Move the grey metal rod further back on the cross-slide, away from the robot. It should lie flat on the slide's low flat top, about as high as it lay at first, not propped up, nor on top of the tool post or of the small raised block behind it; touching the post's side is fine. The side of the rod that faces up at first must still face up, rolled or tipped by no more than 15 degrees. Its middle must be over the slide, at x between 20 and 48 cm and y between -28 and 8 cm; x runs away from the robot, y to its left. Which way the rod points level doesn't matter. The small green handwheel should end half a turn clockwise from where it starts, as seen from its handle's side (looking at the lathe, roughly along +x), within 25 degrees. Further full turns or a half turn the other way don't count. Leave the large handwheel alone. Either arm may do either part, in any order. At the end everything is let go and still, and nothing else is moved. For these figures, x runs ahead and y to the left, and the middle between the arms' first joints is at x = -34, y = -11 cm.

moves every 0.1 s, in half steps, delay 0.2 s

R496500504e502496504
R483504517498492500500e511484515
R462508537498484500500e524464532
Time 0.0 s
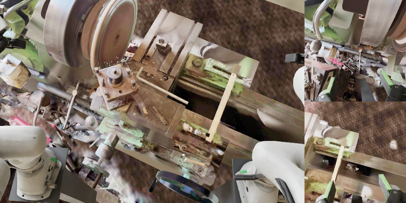C565 R638716395504587549600499495088e617675245 L373719407501588547600501497087e384675257

R444512558496478500500e534446554
R426516569496474500500e537436572
R407524576494470500500e536430590
R387536582494466500500e533430606
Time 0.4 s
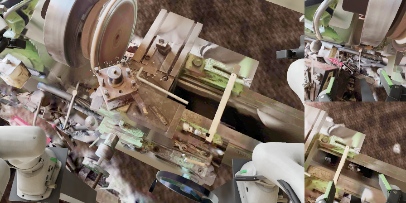C565 R629719403498588547600498508088e621668253 L373719407501588547600501497087e384675257

R369548583492462501500e524432625
R353560578494460500500e511440638
R340572569494460498500e493452643
R327586554494458498500e476464646
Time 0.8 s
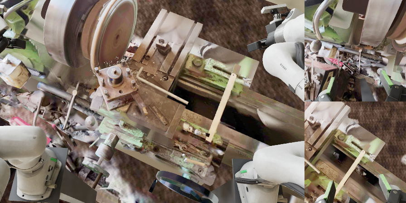C565 R603728419486590540594499535088e627655275 L373719407501588547600501497087e384675257

R322598538492460499500e458478645
R323606520494462498500e441492638
R328612499496462496500e430506623
R338616483496466498500e423518607
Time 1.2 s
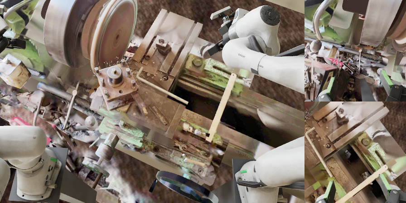C565 R566748428477593530578499562088e621648305 L373719407501588547600501497087e384675257

R358614473496470498500e418526594
R375608466496472496500e421532575
R395594461498476496500e425534555
R419576463498482498500e438530538
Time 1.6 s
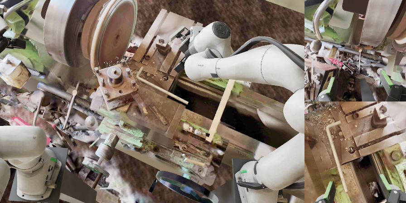C565 R534773422474594520560500580088e605651326 L373719407501588547600501497087e384675257

R448556473500488498500e458524525
R473532486500492498500e475514514
R488508495e490506505
hold
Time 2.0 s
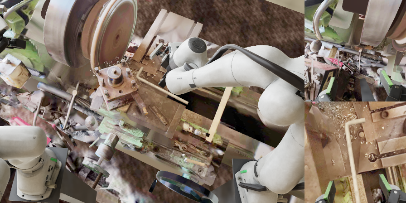C565 R518788415474595515549500587088e593657334 L373719407501588547600501497087e384675257

R502498504
hold
hold
hold
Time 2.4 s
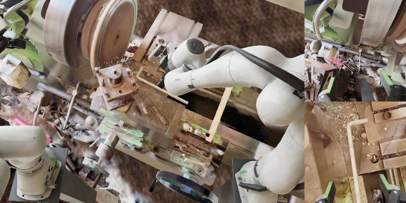C565 R518789415474595515549500587088e592658335 L373719407501588547600501497087e384675257

R490528501500500500461
R480558503500500500461
R474576508500500500464
R484544507500500502473
R488526507500500502483
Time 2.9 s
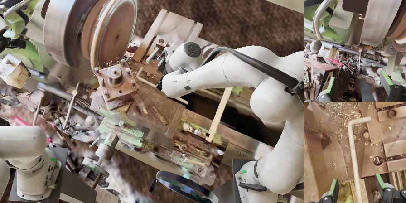C565 R515797414474596515549500587070e589661338 L373719407501588547600501497087e384675257

R488528505500498502492
R486544505
R489540509
R490522507
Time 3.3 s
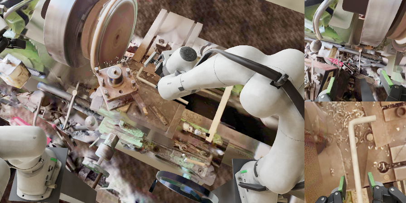C565 R513805415474595514548500588048e584666343 L373719407501588547600501497087e384675257

R492514503
R494514502
R496514502
R494512502
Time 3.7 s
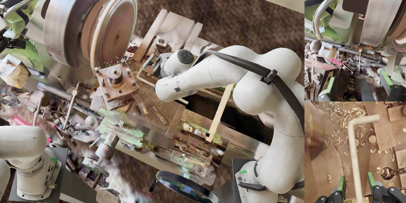C565 R511810416473595514548500588048e582670347 L373719407501588547600501497087e384675257

R494514504
R494516504
R496512502
R496504502
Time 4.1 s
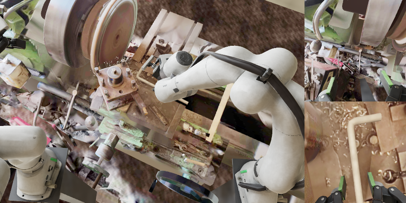C565 R510813417473595514548500588048e580671348 L373719407501588547600501497087e384675257

hold
hold
hold
hold
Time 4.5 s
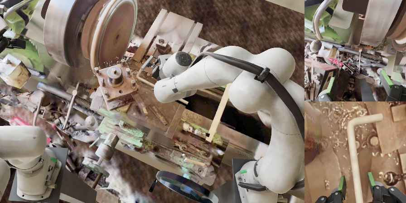C565 R510813417473595514548500588048e580672349 L373719407501588547600501497087e384675257

R500502500500500500460
R500502500500500500460
R500500500500500500460
R500500500500500500464
R500500500500500500474
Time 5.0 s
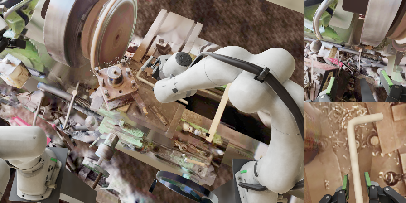C565 R510814417473595514548500588031e580673349 L373719407501588547600501497087e384675257

R500500500500500500483
R500490500500500500485
R500478500500500500485
R500458500500500500485
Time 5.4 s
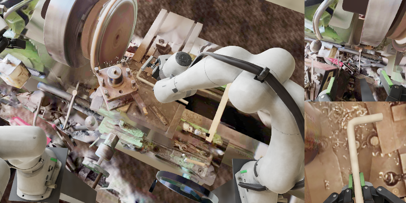C565 R510814417473595514548500588015e580672349 L373719407501588547600501497087e384675257

R500442500
R502460498
R502486500
R502504502
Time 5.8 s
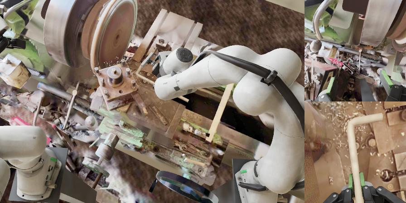C565 R510806417473595514548501588015e582669346 L373719407501588547600501497087e384675257

R498498504
R496492504
R498492502
R500496500
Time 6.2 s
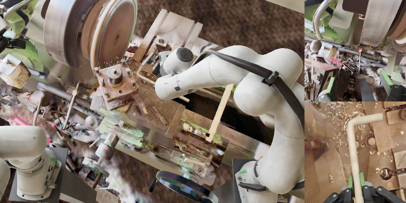C565 R510807417473595514548501588015e582668345 L373719407501588547600501497087e384675257

hold
hold
hold
hold
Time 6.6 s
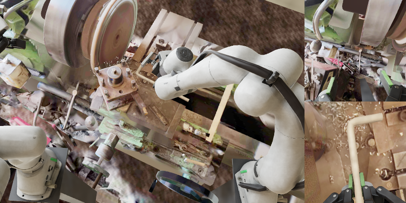C565 R510806417473595514548500588015e582668345 L373719407501588547600501497087e384675257

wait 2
R500498526500502500490
R499498552
R499500570500504500490
R496504566
R494502561500502500490
